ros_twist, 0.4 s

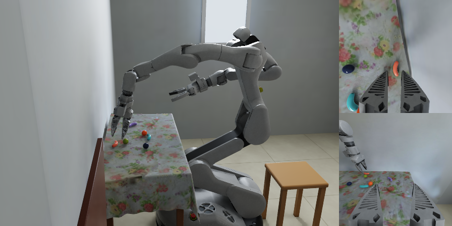R 358 -258 172, 93 0 -36, 1 -100 1, 119. L 691 76 64, 25 0 -97, 95 -18 24, 47. Camera 573 1787 811, -9 -93 -34, -100 10 0

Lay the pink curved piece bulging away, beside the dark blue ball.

right_twist: {linear: {x: 0.000, y: 0.000, z: 0.000}, angular: {x: 0.00, y: 0.00, z: 0.00}}
right_gripper: {position: 0.119}
left_twist: {linear: {x: 0.011, y: 0.000, z: -0.043}, angular: {x: 0.00, y: -0.02, z: 0.02}}
left_gripper: {position: 0.036}
